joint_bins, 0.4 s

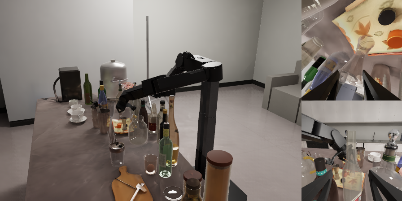R joints -10 45 71 -132 -22 -68 -4, 333 -174 231, 98 13 12, 13 -99 -1, 63. L joints 80 4 -114 44 -55 3 41, 565 -148 131, 9 -56 -82, 61 68 -40, 40. Camera 1002 1680 887, -33 -88 -34, -94 35 0

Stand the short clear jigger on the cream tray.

128 128 128 128 128 128 128 162 124 127 137 128 118 127 132 70
